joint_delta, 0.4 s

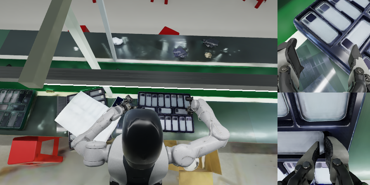R joints 4 -20 -29 -76 10 7 56, 374 -495 48, 0 0 -100, -2 -100 0, 9. L joints 73 -52 -51 -111 51 -6 -29, 414 46 148, 55 -68 -49, -75 -66 7, 79. Camera 54 9 1323, 37 0 -93, 3 -100 1

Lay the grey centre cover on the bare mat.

R557539512447473521563505 L500500500500500500500501
